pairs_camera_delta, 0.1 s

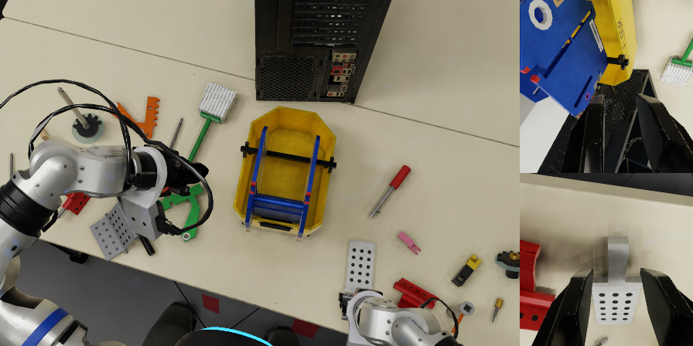R 162 214 900, 3 11 99, -99 -14 4, 36. L -91 -6 772, 54 -4 84, -81 -28 51, 23. Camera 942, 0 -32 -95

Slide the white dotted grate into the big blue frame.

R: position x=+1 y=+0 z=+6 rotation rx=+0.2 ry=+0.1 rz=-0.2 grip=+1 | L: position x=+0 y=+0 z=+0 rotation rx=+0.0 ry=+0.1 rz=+0.0 grip=-1
